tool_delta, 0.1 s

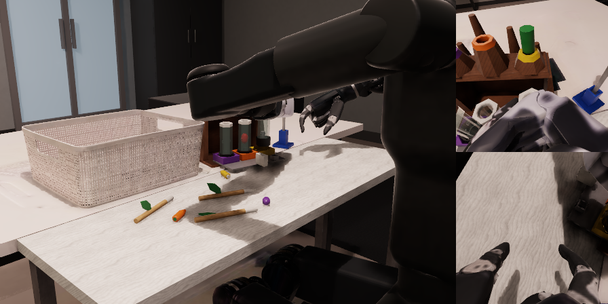R 232 276 1157, -28 74 -62, -91 0 42, 52, tips 6 85 172, 7 156 180, -12 101 122, -23 102 122, -37 101 124. L 95 234 1169, -49 52 70, 84 6 54, 28, tips 29 108 163, 31 160 168, 30 111 106, 50 114 101, 65 118 97. Camera 357, 0 28 96, 100 0 0

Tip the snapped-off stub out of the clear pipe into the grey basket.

R500500500500500500506t500500500i500500500 L505498498501501499472i500500500
